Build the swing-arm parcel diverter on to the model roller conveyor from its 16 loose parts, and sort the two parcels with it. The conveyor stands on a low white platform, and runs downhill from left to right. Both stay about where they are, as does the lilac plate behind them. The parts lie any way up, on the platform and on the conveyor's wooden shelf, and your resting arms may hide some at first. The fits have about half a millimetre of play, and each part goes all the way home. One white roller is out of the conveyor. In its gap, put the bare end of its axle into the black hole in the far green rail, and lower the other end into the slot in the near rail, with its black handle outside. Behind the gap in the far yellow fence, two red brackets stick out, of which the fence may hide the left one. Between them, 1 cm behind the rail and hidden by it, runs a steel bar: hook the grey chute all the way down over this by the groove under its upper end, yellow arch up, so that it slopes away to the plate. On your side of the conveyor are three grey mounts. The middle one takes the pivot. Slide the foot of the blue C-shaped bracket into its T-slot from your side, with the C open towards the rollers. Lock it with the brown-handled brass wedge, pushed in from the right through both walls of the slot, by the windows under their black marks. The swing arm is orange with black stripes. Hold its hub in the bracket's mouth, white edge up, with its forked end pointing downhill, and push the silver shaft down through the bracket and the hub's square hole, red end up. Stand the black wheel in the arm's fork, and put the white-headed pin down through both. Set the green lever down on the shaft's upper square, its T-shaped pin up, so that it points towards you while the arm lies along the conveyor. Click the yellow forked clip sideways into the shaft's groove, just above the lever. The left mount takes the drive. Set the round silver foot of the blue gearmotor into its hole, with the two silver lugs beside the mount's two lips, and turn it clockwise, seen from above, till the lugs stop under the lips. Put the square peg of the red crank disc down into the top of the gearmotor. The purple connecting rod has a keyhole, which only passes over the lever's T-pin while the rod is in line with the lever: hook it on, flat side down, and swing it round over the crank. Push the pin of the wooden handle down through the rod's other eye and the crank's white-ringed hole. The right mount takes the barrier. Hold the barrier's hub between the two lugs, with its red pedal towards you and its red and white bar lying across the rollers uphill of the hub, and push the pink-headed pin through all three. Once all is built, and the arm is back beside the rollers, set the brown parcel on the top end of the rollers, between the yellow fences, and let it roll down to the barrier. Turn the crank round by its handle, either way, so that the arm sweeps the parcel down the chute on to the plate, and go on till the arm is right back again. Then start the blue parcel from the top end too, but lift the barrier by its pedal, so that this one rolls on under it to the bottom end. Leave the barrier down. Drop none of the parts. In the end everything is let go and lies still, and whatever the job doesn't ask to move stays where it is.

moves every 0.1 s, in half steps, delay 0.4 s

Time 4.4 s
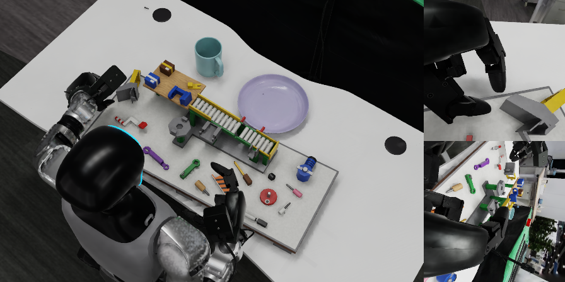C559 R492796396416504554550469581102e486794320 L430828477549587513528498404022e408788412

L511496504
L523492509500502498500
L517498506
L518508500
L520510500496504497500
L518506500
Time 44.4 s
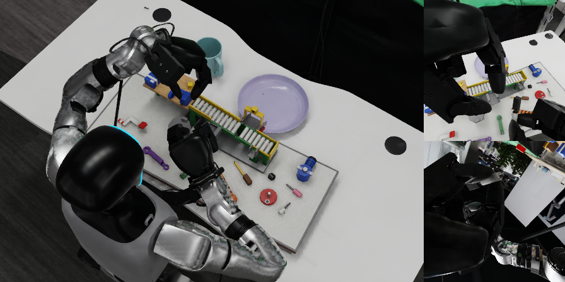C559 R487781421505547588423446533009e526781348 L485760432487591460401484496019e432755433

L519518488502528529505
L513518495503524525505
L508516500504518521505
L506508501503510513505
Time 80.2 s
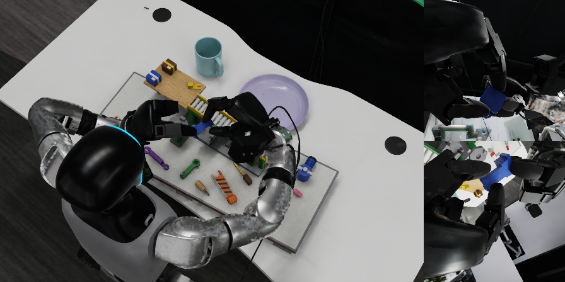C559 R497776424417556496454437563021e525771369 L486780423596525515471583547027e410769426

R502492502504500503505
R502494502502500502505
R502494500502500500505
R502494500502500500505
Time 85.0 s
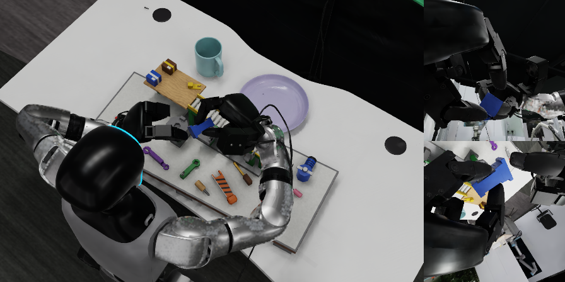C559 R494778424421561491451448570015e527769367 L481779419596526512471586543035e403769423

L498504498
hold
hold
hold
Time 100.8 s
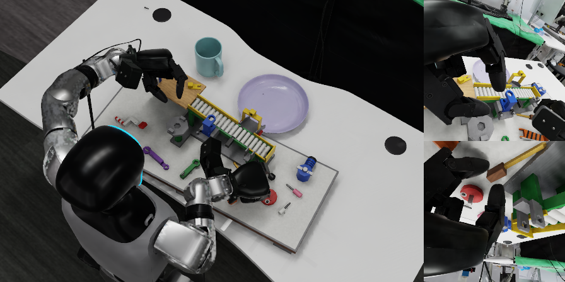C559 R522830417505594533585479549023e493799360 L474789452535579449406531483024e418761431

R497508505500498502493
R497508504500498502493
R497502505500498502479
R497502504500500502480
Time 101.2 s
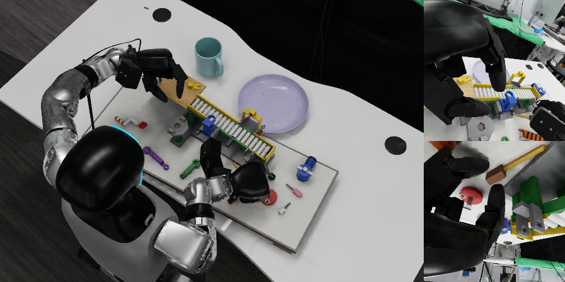C559 R521831418505594532585479549023e493799360 L474789452535579449406531483024e418761431

R497500504500500502490
R497500504500500502492
R497500504500500502493
R497500504502500500493
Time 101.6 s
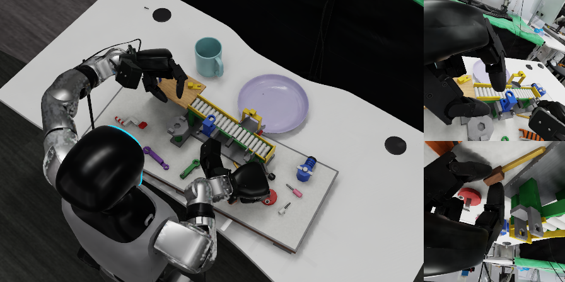C559 R521832418505595532584479549011e493799361 L474789452535579449406531483024e418761431

hold
hold
hold
hold
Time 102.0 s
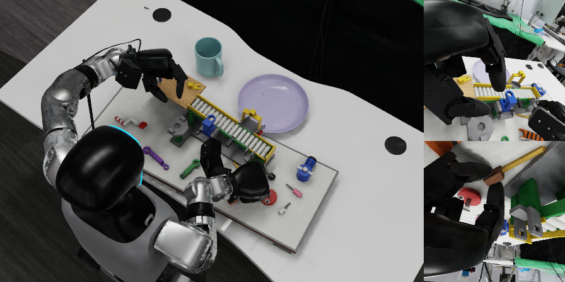C559 R521832418505595532585479549011e493799361 L474789452535579449406531483024e418761431

hold
hold
R503502496
R503502496
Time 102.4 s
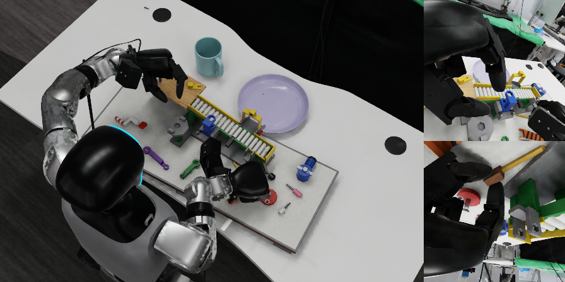C559 R521832419504594533584479549011e493799361 L474789452535579449406531483024e418761431

hold
hold
R500494492
R499488487
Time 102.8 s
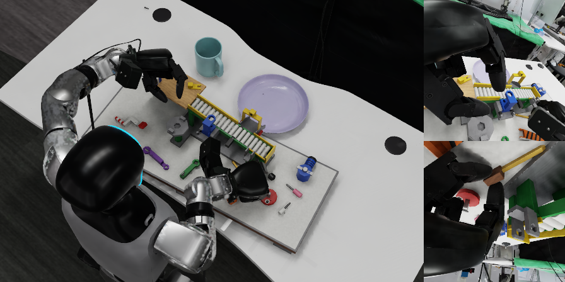C559 R521832419504594533584479549011e493799361 L474789452535579449406531483024e418761431

R495474476
R489462473
R488446481500490502493
R488436489497484505493
R486420507494478507493e564474518
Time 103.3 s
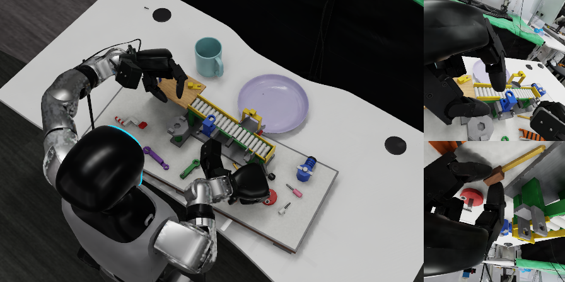C559 R521831416504595532585480549011e495799359 L474789452535579449406531483024e418761431

R485410515494478509493e555468532
R486410536494474507493
R492420547492470507493
R488468547490472510493
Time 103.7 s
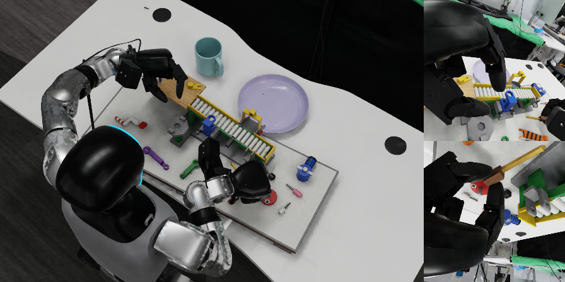C559 R519820414498596529581484557011e503796359 L474789452535579449406531483024e418761431

R490502537490478510493e484500517
R494520529492484509493e474510507
R499514526495486505493
R505512517497490504493
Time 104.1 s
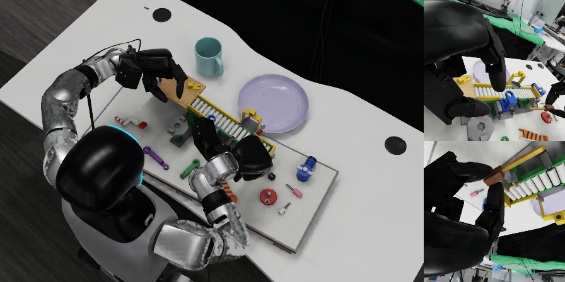C559 R516806422489596525569489572011e509791365 L474789452535579449406531483024e418761431

R502512511497494504493
R500510510
R500512508499496504493
R501512506
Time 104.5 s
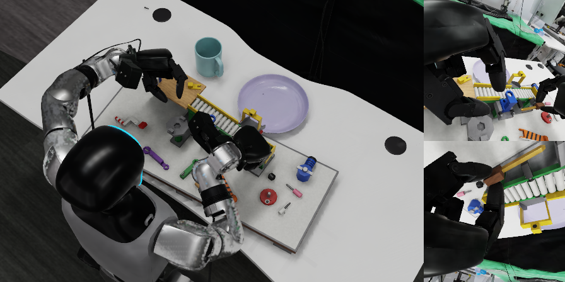C559 R514810426483597519562496578011e506792367 L474789452535579449406531483024e418761431

R499512506499496504493
R501504506
R503500505
R504498503
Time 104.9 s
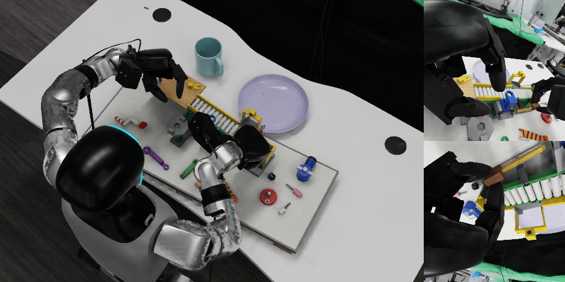C559 R513813428481597517559497581011e506792367 L474789452535579449406531483024e418761431

R505496503
R504496501
R504496501
R504496501
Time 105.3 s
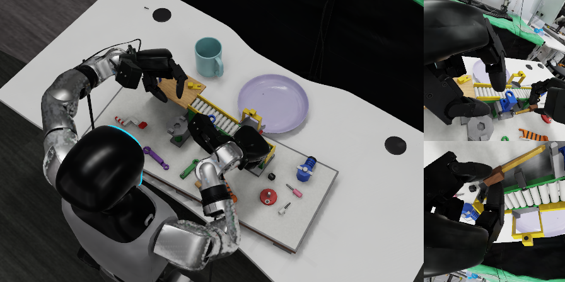C559 R513814428480597516558498581011e505792367 L474789452535579449406531483024e418761431

R504496501
R502496500
hold
hold
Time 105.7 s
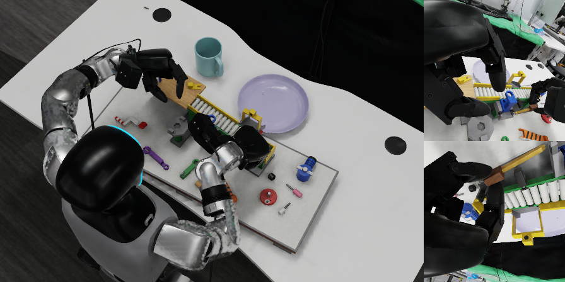C559 R513814428480597516558498581011e505792367 L474789452535579449406531483024e418761431

Re525484505
Re549466512
R496504499e558452516
R489514496495498503493e551446519
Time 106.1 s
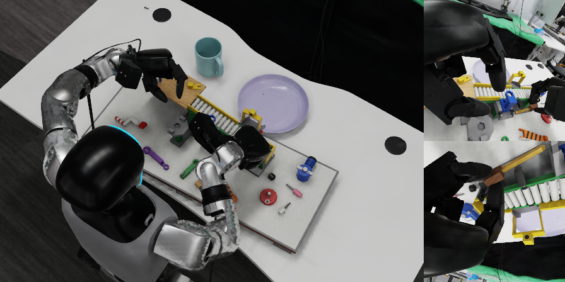C559 R513814428479596517558499581011e507791368 L474789452535579449406531483024e418761431

R498512491494500501493e551438519
R509508486493504496493e551428519
R515506485491506494493e549420520
R518504481491506492493e541418519
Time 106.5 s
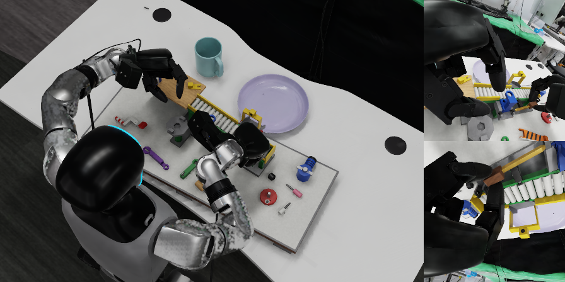C559 R512813430478596519557497582011e513785370 L474789452535579449406531483024e418761431

R518502483491506492493
R517498485495506493493
R521486496502506492493
R519478506506506491493
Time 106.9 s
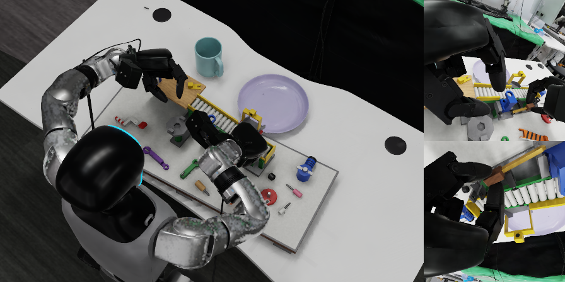C559 R511814430476595519556498583011e519778373 L474789452535579449406531483024e418761431

R509484506505504495493
R504492501
hold
R496500497
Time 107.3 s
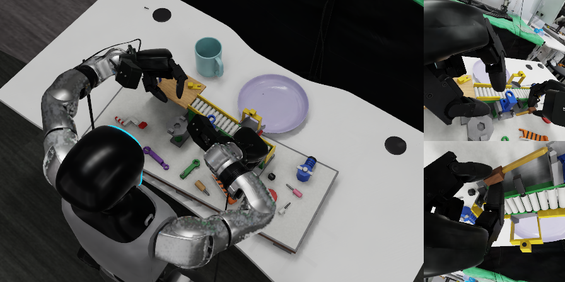C559 R513814428479597515557500582011e521772374 L474789452535579449406531483024e418761431

R495502497
R496502497
hold
hold
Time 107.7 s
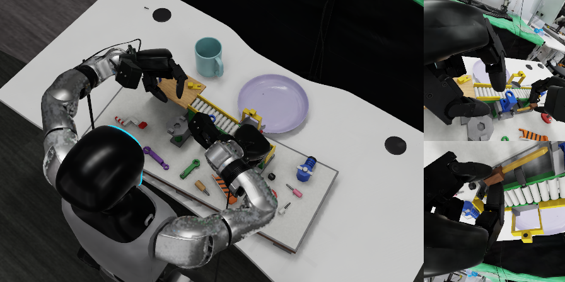C559 R513813428481597516558498582011e522771374 L474789452535579449406531483024e418761431

hold
hold
R502500500505502495493
R502498498510504492493
